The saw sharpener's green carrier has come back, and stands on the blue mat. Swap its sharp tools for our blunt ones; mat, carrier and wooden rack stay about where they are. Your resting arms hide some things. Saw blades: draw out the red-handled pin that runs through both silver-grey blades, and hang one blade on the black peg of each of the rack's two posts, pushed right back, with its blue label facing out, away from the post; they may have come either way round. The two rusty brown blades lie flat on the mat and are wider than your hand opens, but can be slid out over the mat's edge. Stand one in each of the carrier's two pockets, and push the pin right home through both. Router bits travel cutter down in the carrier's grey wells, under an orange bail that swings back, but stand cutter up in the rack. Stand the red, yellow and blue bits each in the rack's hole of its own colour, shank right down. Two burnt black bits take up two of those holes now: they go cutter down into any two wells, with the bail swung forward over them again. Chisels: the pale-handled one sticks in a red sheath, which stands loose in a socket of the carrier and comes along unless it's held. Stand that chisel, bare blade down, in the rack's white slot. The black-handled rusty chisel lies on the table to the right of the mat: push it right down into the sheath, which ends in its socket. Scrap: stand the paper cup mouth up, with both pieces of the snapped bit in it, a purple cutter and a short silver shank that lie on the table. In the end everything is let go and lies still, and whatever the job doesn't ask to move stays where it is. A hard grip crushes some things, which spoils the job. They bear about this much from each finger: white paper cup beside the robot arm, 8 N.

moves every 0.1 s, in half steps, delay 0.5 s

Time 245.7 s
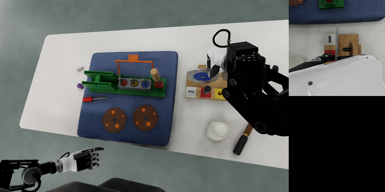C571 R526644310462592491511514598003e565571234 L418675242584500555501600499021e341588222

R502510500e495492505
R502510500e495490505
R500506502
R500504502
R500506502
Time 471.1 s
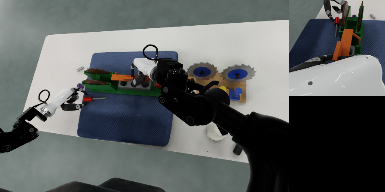C571 R458644307420557481487515598007e543588247 L397671296582556507493497600036e343586230

R499508496 L500500500500500500484
R499508496 L500500500500500500484
R499508496
R499508496
R499508496
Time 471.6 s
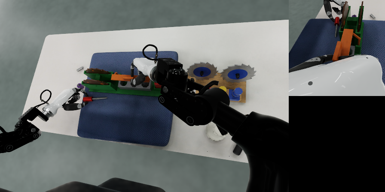C571 R458644307420557481487514598007e543588247 L398672296583556507493497600021e344587230

R499508494
R501508494
R501508494
R501508494
R501508494
R501508494
R501508494
R501508494
R501508494
R501508494 L500490500
R501508494 L500480500
R501508494 L498474502
R501508494 L498472502
R501508494 L500472500495492495490
R501508494 L502470498489484488490
R501508494 L503472495486484485490
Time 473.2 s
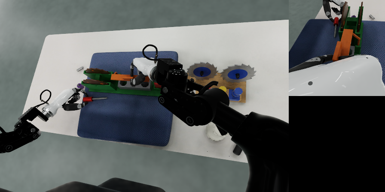C571 R457644307420557482487514598007e543588247 L398671296583556507493498600021e343586230

R501508494 L502474491484484485490
R501508494 L501476487484482485490
R501508494 L503476485484482483490
R501508494 L504480483484482483490
R501508494 L504482483484482485490
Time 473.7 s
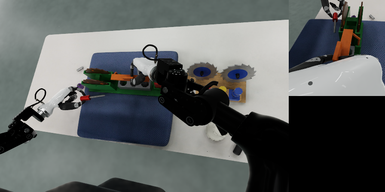C571 R457644307420557482487514598007e543588247 L399664296585551510486504599021e342582227

R501508494 L506484480484484485490
R501508494 L506482480484484485490
R501508494 L508484478484482485490
R501508494 L507486476484482485490
R501508494 L507490476484482485490
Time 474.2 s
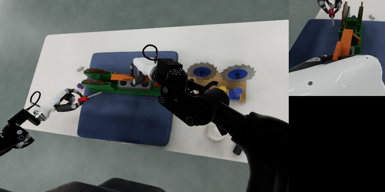C571 R457644307420557482487514598007e543588247 L400659292590539518471522593021e341577224

R501508494 L508490478484482483490
R501508494 L509490478484482483490
R501508494 L509490478484482483490
R501508494 L511492477484482483490
R501508496 L511492477484482483490
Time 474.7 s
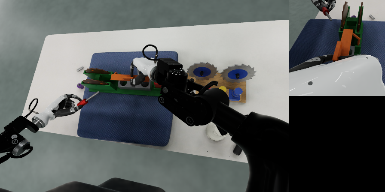C571 R457644307420557482487514598007e543588247 L402655287591529529461540583021e340573221

R501508496 L513494477484480481490
R501508494 L513496477482478481490
R501508494 L513498477481478479490
R501508496 L514498481481478479490
R501508496 L510500488489488488490
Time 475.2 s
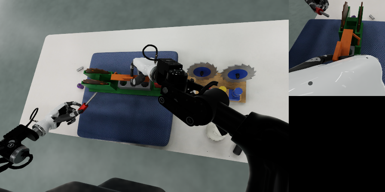C571 R457644307420557482487513598007e543588247 L404653281589520541456558568021e339571219

R501508494 L512500491489488486490
R501508494 L512502491482480481490
R501508496 L519502492481478478490
R501508496 L518504496481478478490
R501508494 L516506501483482479490
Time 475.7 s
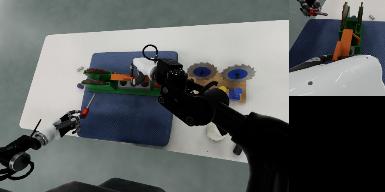C571 R457644307420557482487513598007e543588247 L407653276583513555456576548021e339571219

R501508494 L515504505486484483490
R501508496 L510506506489486486490
R501508496 L508504507492490490490
R501508494 L506504509492492491490
R501508494 L506502509494492491490
